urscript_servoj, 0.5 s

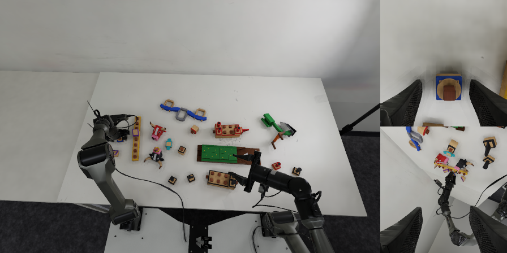R joints 8 42 -34 60 54 74, 169 -113 259, 45 77 -44, -85 23 -47, 60. L joints 21 114 -72 -4 45 15, 371 433 16, 13 3 -99, 16 -99 -1, 60. Camera -81 34 996, 48 3 -88, 4 -100 -1
servoj([0.1352, 0.7330, -0.5869, 1.0511, 0.9507, 1.2952]) # right
rq_move(103) # right
servoj([0.3730, 1.9944, -1.2538, -0.0784, 0.7812, 0.2614]) # left
rq_move(103) # left

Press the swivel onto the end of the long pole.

rq_move(102) # right
servoj([0.3715, 1.9965, -1.2514, -0.0794, 0.7805, 0.2614]) # left
rq_move(255) # left
